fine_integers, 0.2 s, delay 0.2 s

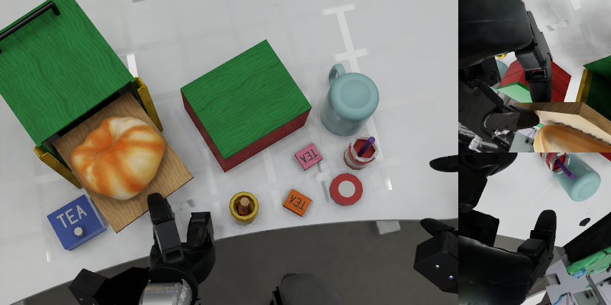R 201 -236 180, 46 48 -75, 88 -32 34, 62, tips -11 50 131, -10 123 130, -47 46 60. L 276 109 144, 96 -8 27, -27 2 96, 8, tips 4 -77 124, 4 -91 131, -43 -44 60. Camera 124 45 951, 23 -5 -97, -20 -98 0
20070,-23605,18008,-22333,-17680,-10761,6234,-1147,5018,13109,-1012,12290,12955,-4654,4560,6040,27559,10899,14432,10414,9505,12595,827,368,-7744,12426,394,-9139,13064,-4306,-4356,5966

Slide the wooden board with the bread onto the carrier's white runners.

20093,-23634,18038,-22344,-17703,-10757,6031,-1154,4976,13109,-1024,12341,12954,-4654,4560,6038,31718,12940,14240,10410,9627,12554,0,358,-7694,12441,381,-9191,13085,-4306,-4356,5965
